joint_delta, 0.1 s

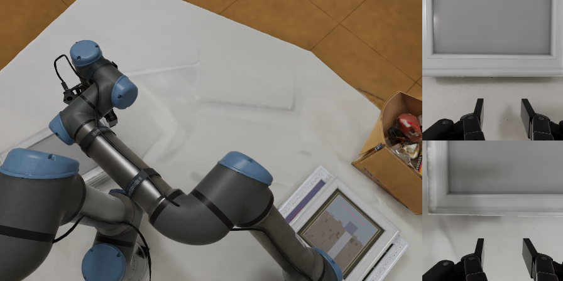R joints -26 -138 -47 -88 101 -76, 423 425 142, -20 3 -98, 65 75 -11, 44. L joints 5 -96 -109 -77 87 135, 105 706 143, 6 -20 -98, -66 -74 11, 42. Camera 125 -14 1148, 30 9 -95, 28 -96 0

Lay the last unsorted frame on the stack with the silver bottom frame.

R497503518478500497540 L501510512482501501540
